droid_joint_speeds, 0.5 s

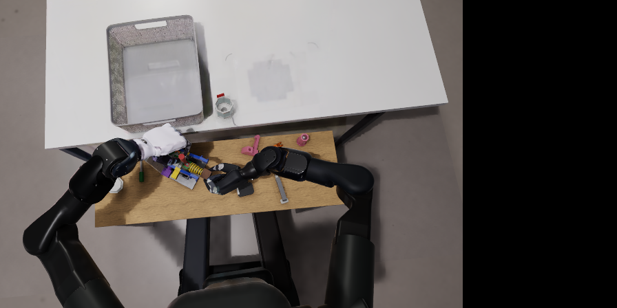R joints -59 -31 80 9 -120 -2 -48, 384 25 47, 42 52 -74, -84 53 -11, 28, tips -55 90 160, -59 137 172, -48 91 112, -66 101 104, -85 106 97. L joints -63 44 -49 -2 5 0 -49, 425 83 162, -24 -18 -96, 55 -83 2, 15, tips -5 98 162, -6 142 168, 13 109 112, 26 107 111, 47 108 113. Camera 208 -24 1061, 22 -3 -97, -16 -99 -1

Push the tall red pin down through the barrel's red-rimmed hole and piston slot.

[-0.02, 0.05, -0.01, 0.07, 0.01, -0.01, -0.02, 1.00, 0.000, 0.000, 0.000, 0.000, 0.000, 0.000, 0.000, 0.000, 0.000, 0.000, 0.000, 0.000, 0.000, 0.000, 0.000, 0.00, 0.00, 0.00, 0.01, -0.01, 0.00, 0.00, 1.00, 0.000, 0.000, 0.000, 0.000, 0.000, 0.000, 0.000, 0.000, 0.000, 0.000, 0.000, 0.000, 0.000, 0.000, 0.000]
